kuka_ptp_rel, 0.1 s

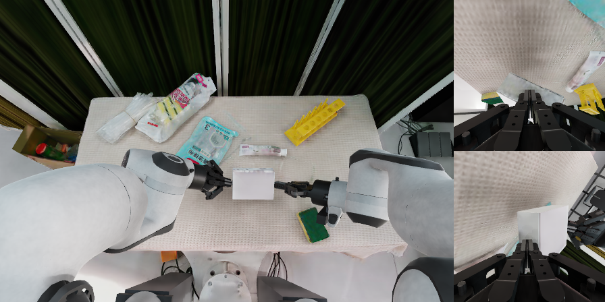R joints 15 10 -28 -153 87 115 30, 401 -164 111, 27 83 -50, -42 56 71, 1. L joints -11 7 -5 -148 -87 136 -75, 402 12 115, 6 -75 -66, 100 4 4, 1. Camera 194 11 884, 38 0 -92, 4 -100 1

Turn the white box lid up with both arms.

R: PTP_REL {A1 1.06, A2 -0.28, A3 0.65, A4 -0.26, A5 -0.75, A6 3.01, A7 4.21}
R: GRIP(0.2)
L: PTP_REL {A1 -0.33, A2 1.39, A3 0.03, A4 0.99, A5 3.86, A6 0.22, A7 -5.41}
L: GRIP(0.2)
